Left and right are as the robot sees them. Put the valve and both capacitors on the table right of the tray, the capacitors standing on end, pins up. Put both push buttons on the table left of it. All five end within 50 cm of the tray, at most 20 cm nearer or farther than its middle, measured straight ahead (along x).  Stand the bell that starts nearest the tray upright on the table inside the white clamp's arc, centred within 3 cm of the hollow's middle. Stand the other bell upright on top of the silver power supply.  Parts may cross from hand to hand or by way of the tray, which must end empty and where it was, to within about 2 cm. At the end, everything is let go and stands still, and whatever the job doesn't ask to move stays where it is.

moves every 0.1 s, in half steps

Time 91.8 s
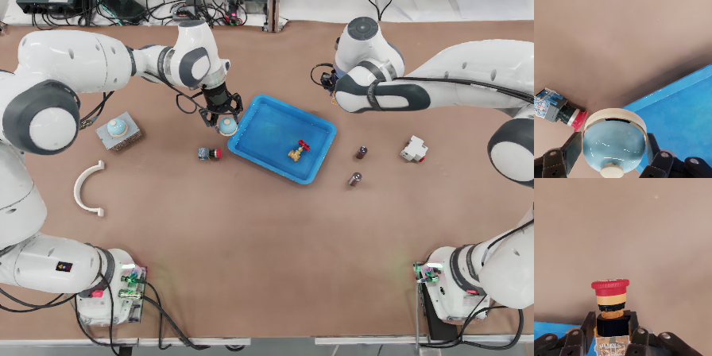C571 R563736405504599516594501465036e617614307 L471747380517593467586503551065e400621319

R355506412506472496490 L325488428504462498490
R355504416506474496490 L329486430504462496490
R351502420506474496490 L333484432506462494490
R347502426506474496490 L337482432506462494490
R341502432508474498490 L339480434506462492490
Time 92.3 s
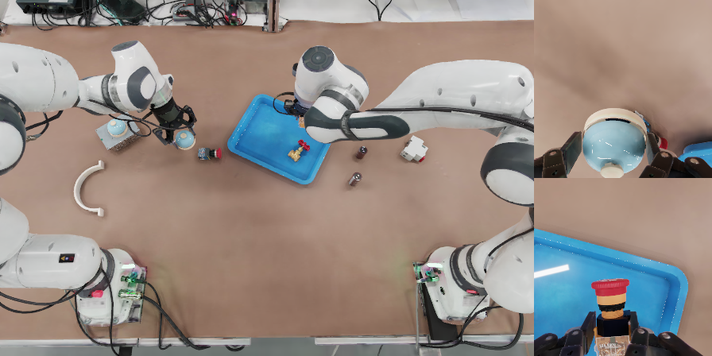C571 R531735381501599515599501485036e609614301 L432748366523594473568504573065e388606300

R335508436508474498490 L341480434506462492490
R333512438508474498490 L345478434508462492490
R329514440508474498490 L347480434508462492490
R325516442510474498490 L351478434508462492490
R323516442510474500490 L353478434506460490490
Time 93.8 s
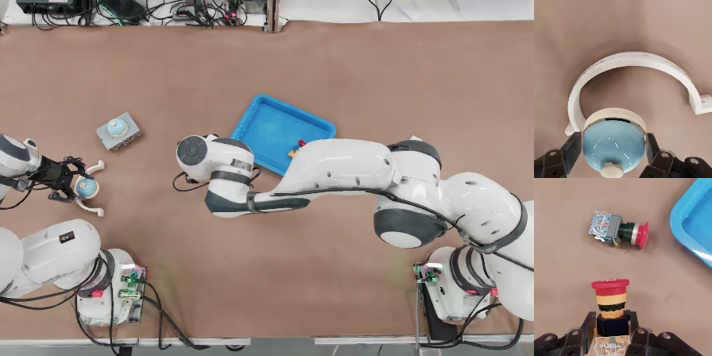C571 R458753336494599516596501526036e573654294 L359754328541591492512503599065e373598275

R486500534508496500490 L494502532506500496490
R492500532508496500490 L494500534508500496490
R492506528508496500490 L492500534508500496490
R492510524506498502490 L494500528506500498490
R496514516 L496502520
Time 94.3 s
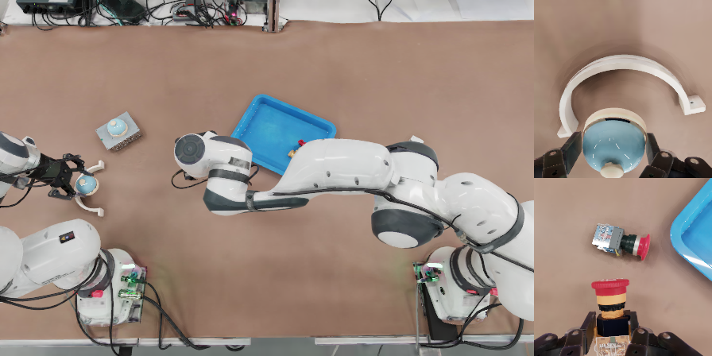C571 R457752339495598519596500528036e572656294 L358753331542591495511500599065e373598277

R496510510 L498504510
R496504504 L502502504
R494498500
R494494496
R496496496
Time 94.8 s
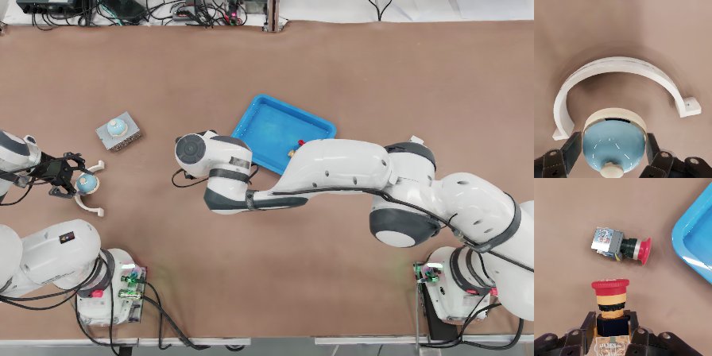C571 R456753341494598520596501528036e572658295 L358754332542591495512500599065e372599278

R500498498
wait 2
R504500498
R504500498
R504500498
R504500498
R504500498
R504500498
R504498498
R502498498
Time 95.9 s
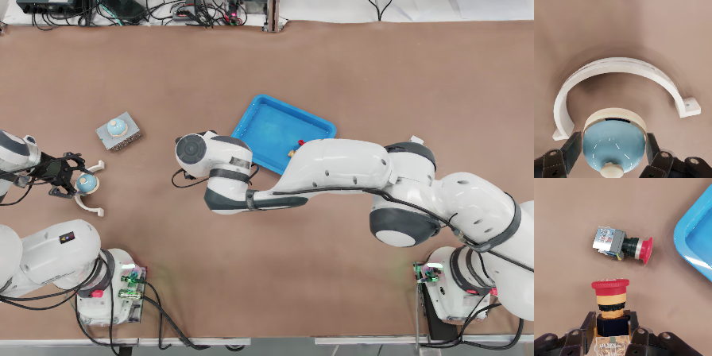C571 R456753340493598519596501528036e572657295 L358754332542591495512500599065e372599278

R502496500
R502496500
R502496500
R502496500
hold
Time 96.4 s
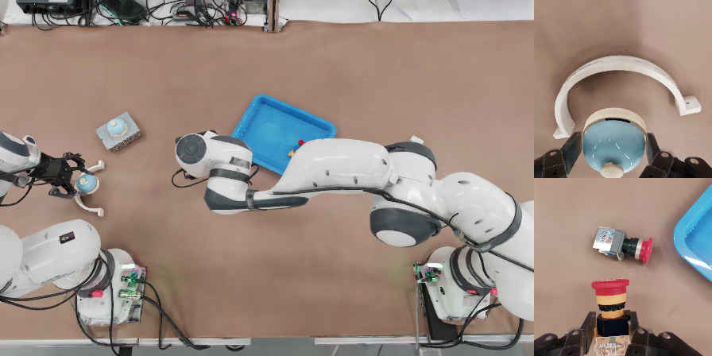C571 R456753340493598519596501528036e572657295 L358754332542591495512500599065e373598277

hold
hold
R502514500 L498516500
R502526500 L498530500
R502544500 L500548498
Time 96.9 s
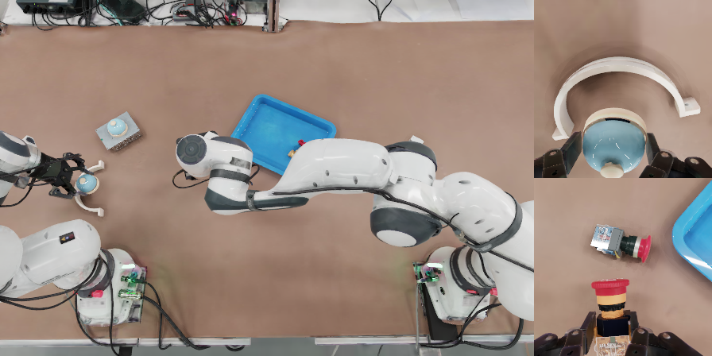C571 R457754340494598519596500528036e572657295 L358754332541591497510499599065e372599278

R498558502 L500564496
R494560504 L500568496
R490556508 L498564498496504498490
R488546508 L498554502496504498490
R486536510 L498544508498504498490
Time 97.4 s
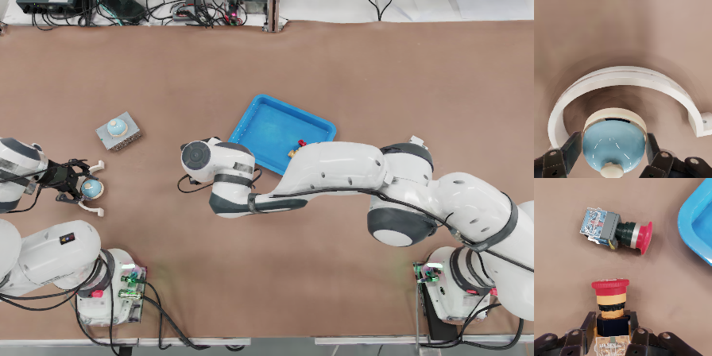C571 R459762339495598518596500529036e572660295 L358762330541591497509499600065e370601285

R484526510 L498534512
R484520512 L498530512
R482516512 L498524512
R482512512504504502490 L500522512
R482512512504504502490 L500520512
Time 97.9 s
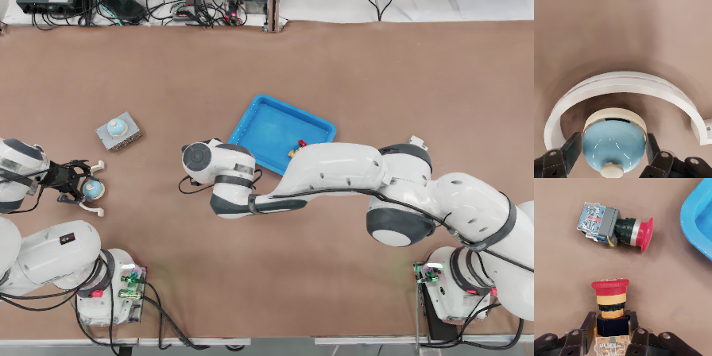C571 R459764339495598518596500529036e572661295 L358764330541591497509499600065e369602288

R482512512504504502490 L500520512
R484512512 L500520510498504496490
R484508510 L500520510498504496490
R484500508 L500518508
R484494508 L500514504
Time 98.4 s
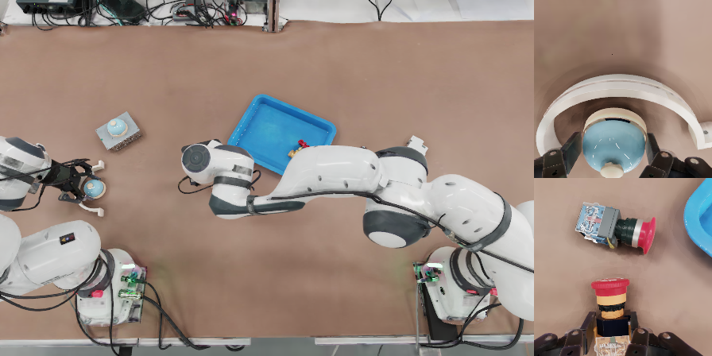C571 R458766340495598519596500528036e571664295 L358766331541591496511500599065e368603290

R488494506 L498508502
R494494504
R498494502
R502494500
R502494500
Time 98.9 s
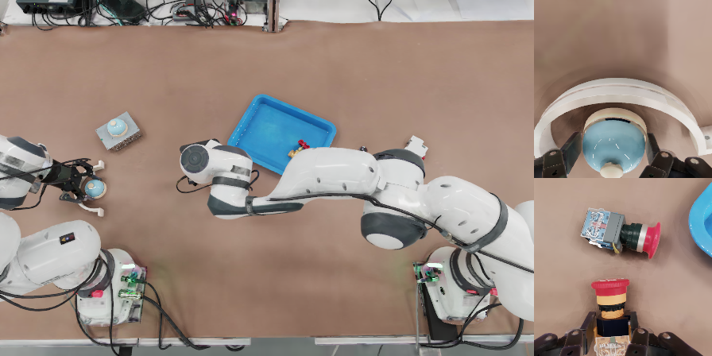C571 R456766341494598520596500527036e570666295 L358767331542591495511500599065e367603292

R502494498
R502494498
R502496498
R502496498 L504498496
R502496498 L504498498
R502496498 L504498498
R502496498 L504498498
R502496498 L504498498
R502496498
R504496498
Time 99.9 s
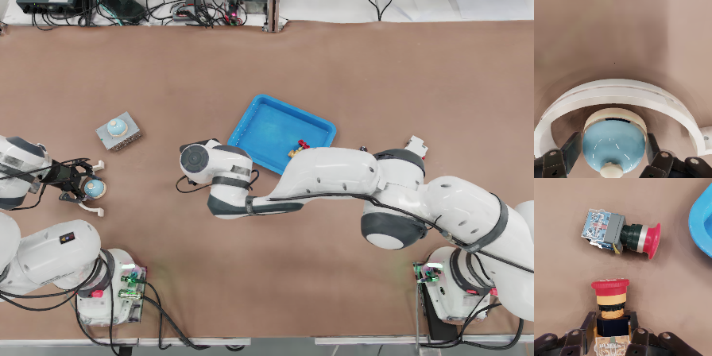C571 R456765341494598520596500527036e570666295 L358766332543590495511500599065e366603292

R504498498
R504500498
R504500498
R506502498
R506502498500500500531 L500498498500500502514
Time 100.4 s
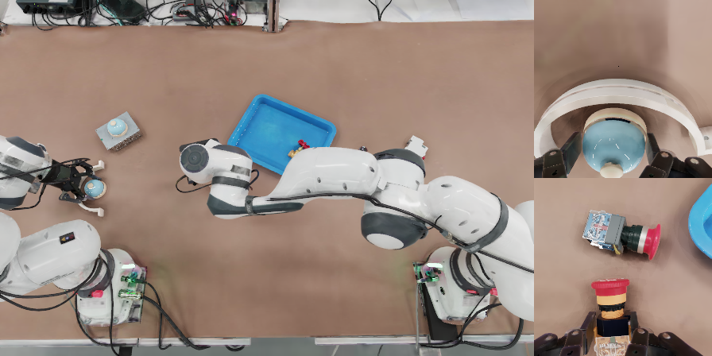C571 R456765341494598520596500527036e570665295 L358766332543590495511500599065e366603292

R504500498500500500531 L500498498500500502512
R502500498500500500531 L500498498500500502512
R500498500500500502523 L500498498500500502506
R500502502500500502510
hold
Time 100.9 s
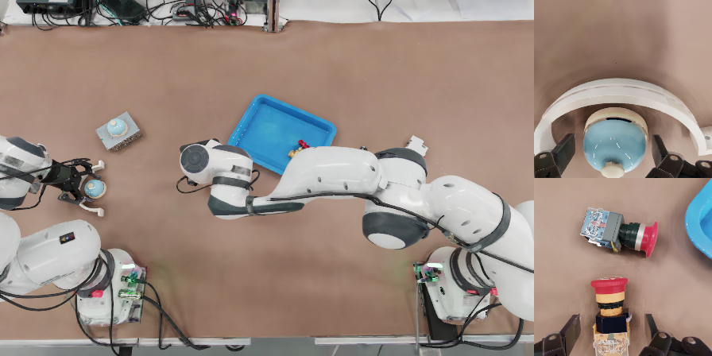C571 R457765340495598520596500528067e571664295 L358766331543590495511500599076e367603292

R498504502
R496504504
R496502502
hold
hold
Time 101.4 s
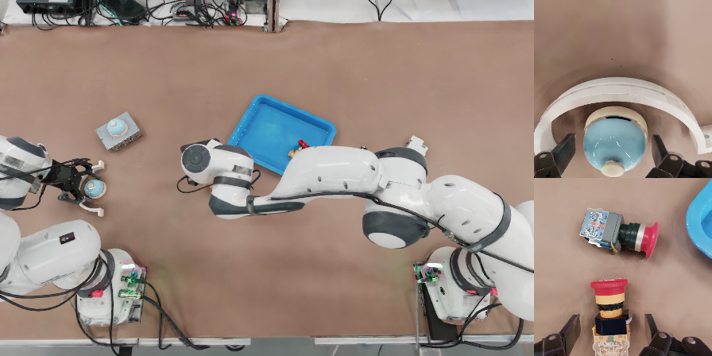C571 R457765340494598520596501527067e571664295 L358766331542591495511500599076e367603291

hold
R498480500 L498494500
R500460498 L498486500
R514414500498506500500 L496466500
R532374502494510500500 L494446498
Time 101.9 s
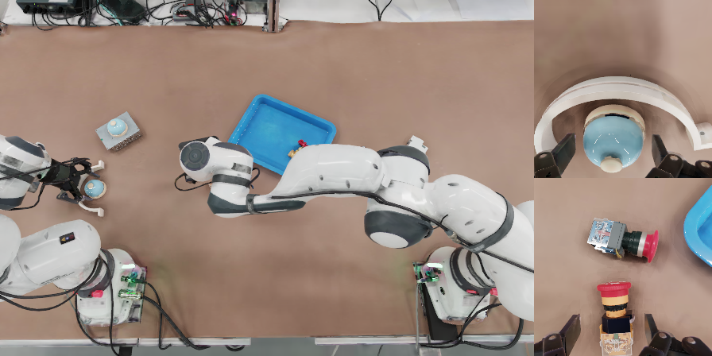C571 R456759341492597521596502526067e572660295 L358764332541591496512499599076e368602289

R584360515486528498500 L492418496
R628362523476544498500 L488396496
R672396530470558496500 L488394494
R696428530468566498500 L488400492
R708464526470572498500 L490426490
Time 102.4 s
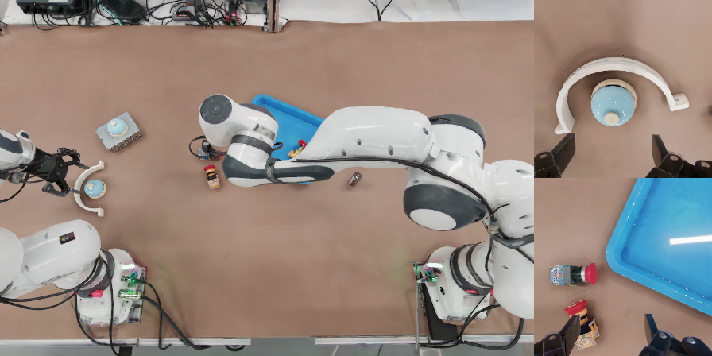C571 R477738352496599512600504494067e585636299 L356748333541591496512499599076e374598274

R706488520472574498500 L490448486
R696508518478574500500 L490474486
R688520522484574502500 L490488486
R674536520488572504500 L490496488
R660548518492568504500 L488498488494500498500
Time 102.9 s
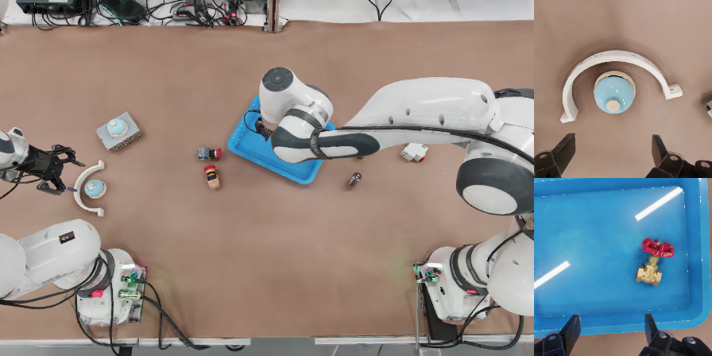C571 R515741361501600503585500447067e601619300 L357743333541591497511498599076e377597267

R620544507494552504500 L488498490
R582536501496538504500 L488498490
R534516492496522504500 L488498494
R502500490496512506500 L490498498
R486490490498504506500 L492498504
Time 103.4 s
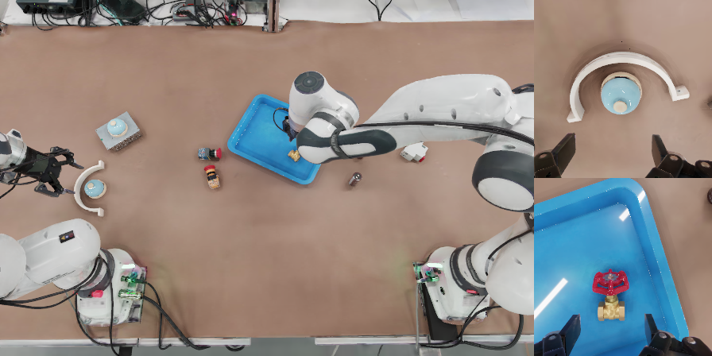C571 R531748363502600501572500431067e606616300 L356743331542591496511500599076e377597267

R482488492 L496498506
R482488494 L498500504
R482490494
R484490494 L500504500
R486494494 L500506500
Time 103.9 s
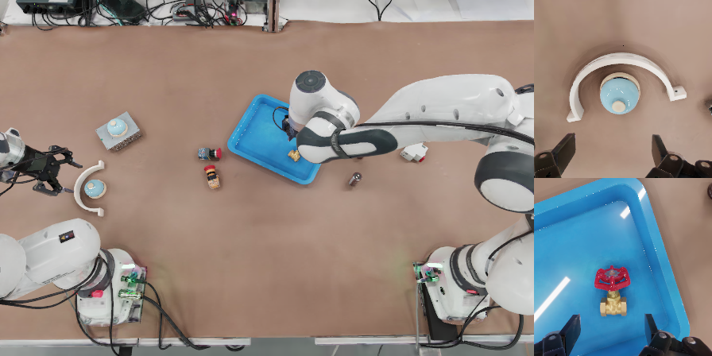C571 R529747363500600501571501430067e606615300 L355742332542591496511500599076e377597267

R490496496 L500506500
R494500498 L500506500
L500504502
hold
R498502504
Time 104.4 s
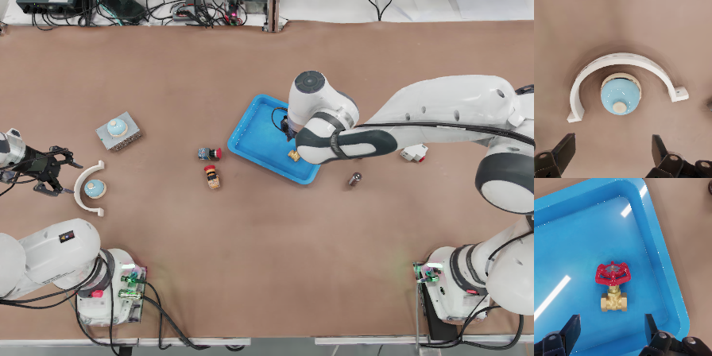C571 R529747362499600501572501430067e606615299 L355743331542590495511500599076e376597268

R500502504
R500502504
R500502504
R500502504
R500502504
R500502504
R500502504
R500516504
R498530504
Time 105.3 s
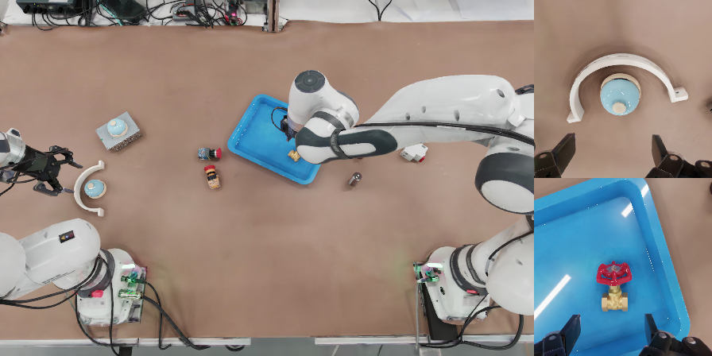C571 R529747362499600501572501431067e606615300 L355743332542591495511500599076e376597268

R496560504498502498500
R492586506
R490594508
R490592508
R492574510
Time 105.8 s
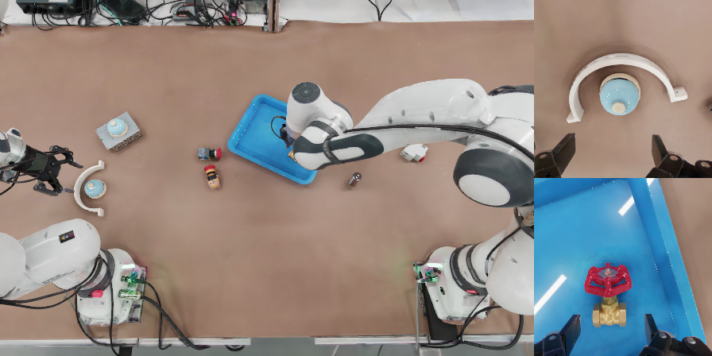C571 R529760361500600499572499431067e601621304 L355743332542591495511500599076e376597268

R492556510
R492532508
R494514506
R496504506
R496500504
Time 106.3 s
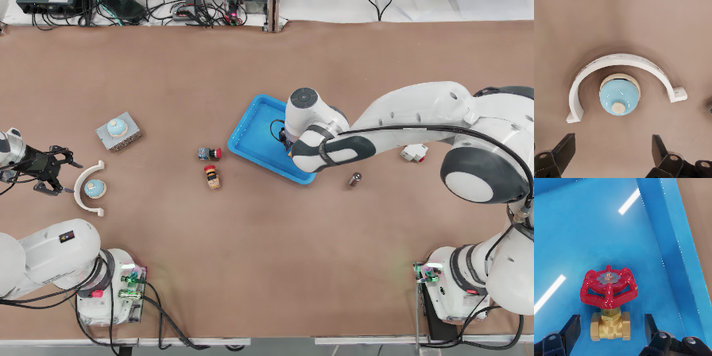C571 R528765362500600499572499431067e599624306 L355743332542591495512500599076e376597268

R498502504
R498502502
hold
hold
hold
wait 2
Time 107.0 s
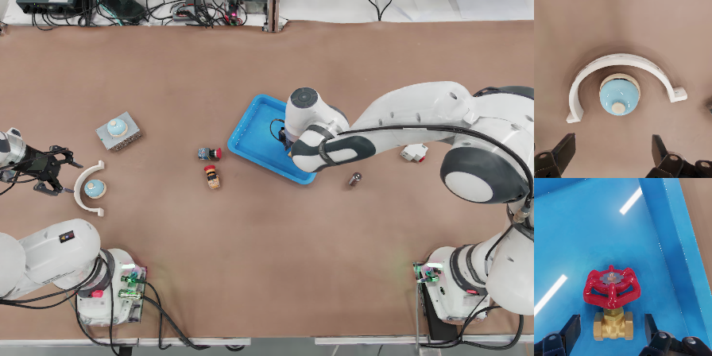C571 R527765363500600499572500430067e599624306 L355743332542591495512500599076e376597268

hold
hold
hold
hold
hold
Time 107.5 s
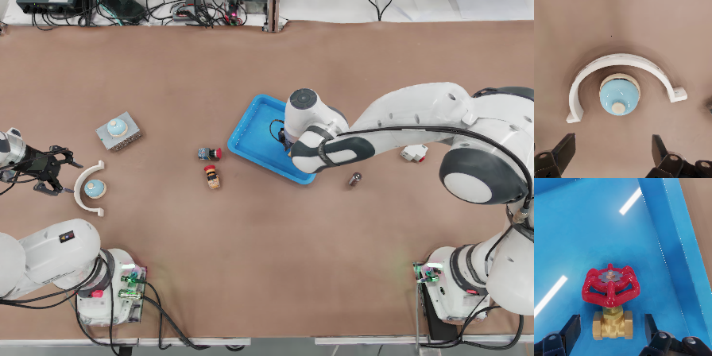C571 R527766362500600500571500430067e599625306 L355743332542591495512500599076e376597268

hold
R502500502502500500460
R502500502502500500460
R502500500500500500460
R502500498500500500460
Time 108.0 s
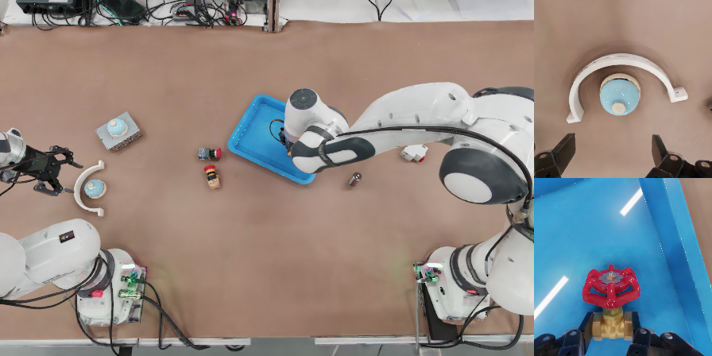C571 R527766363500600500571501430039e599624306 L355743332542591495512500599076e376597268

R504500498500500500461
R504500498500500500461
R504500498500500500461
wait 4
R504480498
R504460498
R538422512
R570386525
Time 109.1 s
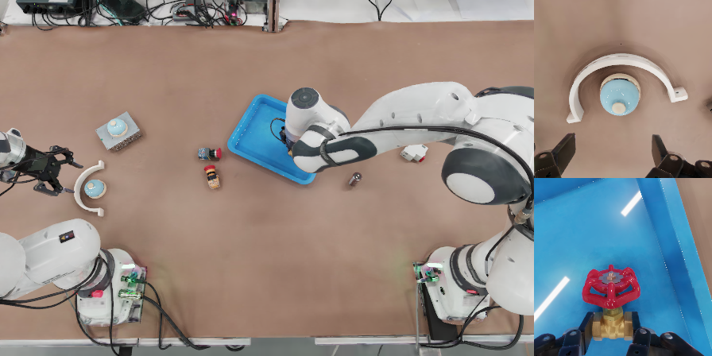C571 R528764363499600501571501430039e599624305 L355743332542591495512500599076e376597268

R620374541
R655374550
R681406554496496500490
R691436552494494500490
R687468550494494502490
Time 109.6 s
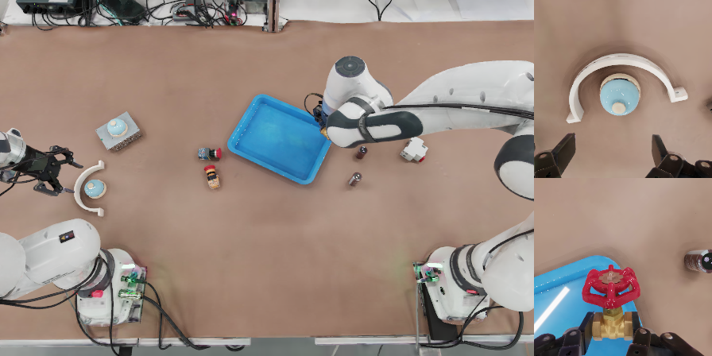C571 R558748377501600502570501429039e616611301 L355743332542591495511500599076e376597268

R679488550494494504490
R655510550496494506490
R635526548498496508490
R592540535498496508490
R558552527498496508490
